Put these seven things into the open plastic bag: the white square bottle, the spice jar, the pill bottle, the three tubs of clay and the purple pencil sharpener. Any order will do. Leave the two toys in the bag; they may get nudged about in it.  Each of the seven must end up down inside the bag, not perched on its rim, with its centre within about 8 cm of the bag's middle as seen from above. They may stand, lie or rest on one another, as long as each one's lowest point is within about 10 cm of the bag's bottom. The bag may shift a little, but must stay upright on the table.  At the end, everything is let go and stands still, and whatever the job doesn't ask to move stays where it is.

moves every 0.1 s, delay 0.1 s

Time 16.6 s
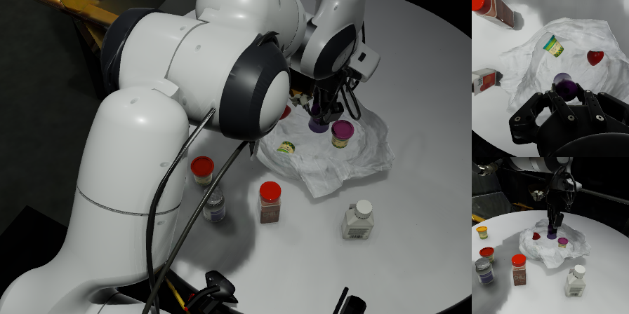C557 R541751438501600498477502597044e484623355

R498500504
R498500504
R499500503
R500500502
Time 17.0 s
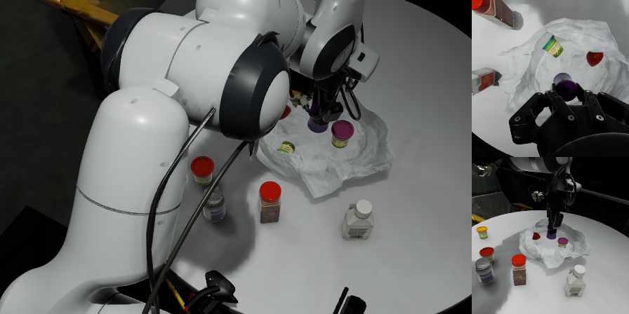C557 R541751438500600499476501597044e484623355

hold
hold
hold
hold
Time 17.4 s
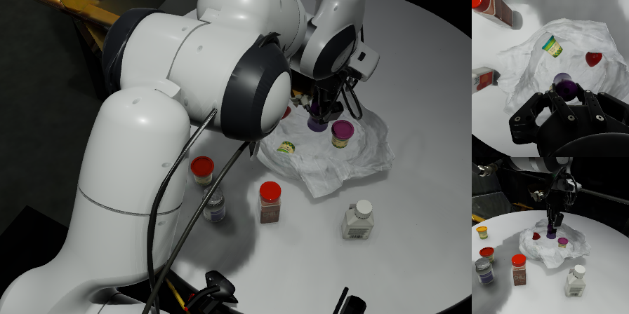C557 R541751439500600500475500597044e485623355

hold
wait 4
R502509504501503499490
R504519507502505498490
R504531507502505498490
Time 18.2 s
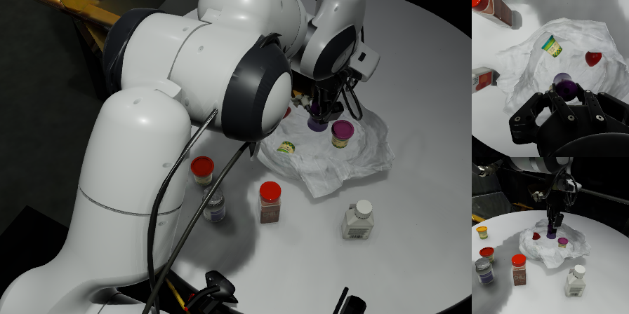C557 R541752439500600500475500597044e485624355

R503540506501505498490
R502538505500504499490
R502533506500503499490
R503524506
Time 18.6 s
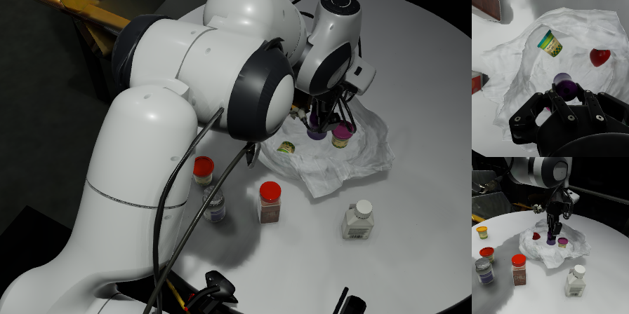C557 R541762440501600502477499597044e486629358

R503517506
R500510500499503500490
R496506494498503501490
R496503494498503501490
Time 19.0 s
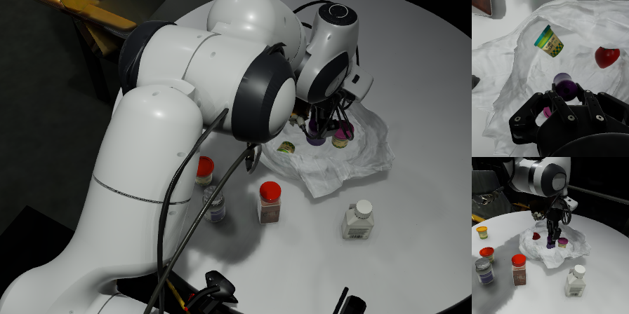C557 R542768440501600501478499597044e487633361

R496501495498502501490
R496500495498502501490
R496500495498502501490
R497500495498502501490
R497500495498502501490
R497499496498502501514
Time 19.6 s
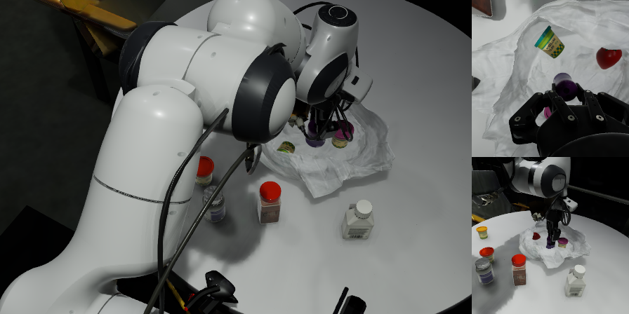C557 R541768440501600501478500598044e487633361

R498499497499502501512
R496486495498501501512
R495472493497500502505
R482457497
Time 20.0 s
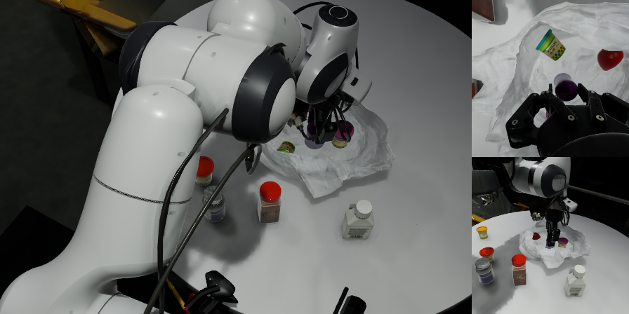C557 R540768439499600499480501598056e487632360

R470446501
R450449513502498498500
R433457521504498495500
R419474519503497496500
